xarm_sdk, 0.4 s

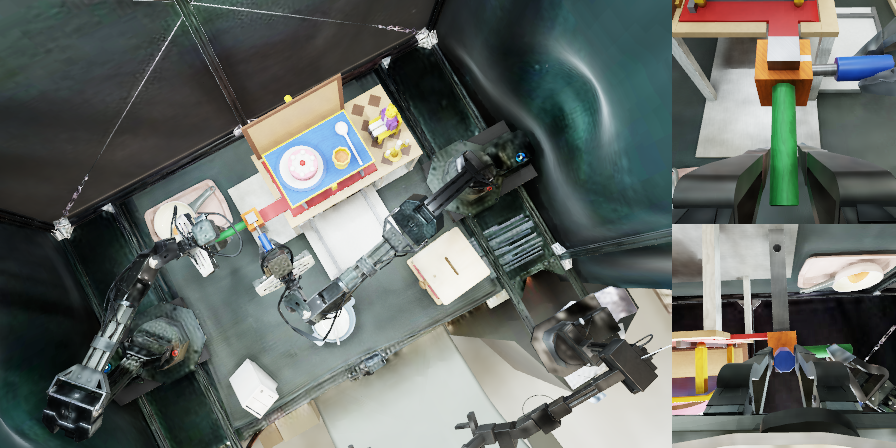R 77 94 197, 92 7 -40, -5 100 6, 19. L 148 171 197, 2 -70 -71, -100 -2 0, 18. Camera -109 9 1459, 12 -7 -99, -48 -88 0
right.set_servo_cartesian([77.0, 93.8, 197.1, 172.1, 66.3, 175.5])
right.set_gripper_position(264)
left.set_servo_cartesian([148.4, 170.7, 197.4, 179.9, -44.6, -88.6])
left.set_gripper_position(243)

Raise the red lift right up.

right.set_servo_cartesian([75.5, 93.4, 192.5, 173.2, 66.1, 176.2])
right.set_gripper_position(433)
left.set_servo_cartesian([148.8, 170.3, 199.9, 180.5, -44.6, -89.3])
left.set_gripper_position(497)
